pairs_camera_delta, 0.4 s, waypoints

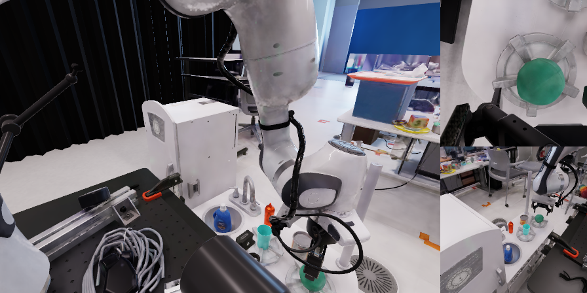R 243 310 574, -2 90 43, 52 -36 77, 87. Camera 619, 0 -90 -43

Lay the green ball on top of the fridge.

position x=+5 y=+48 z=+24 rotation rx=+0.1 ry=+0.9 rz=-0.3 grip=+1
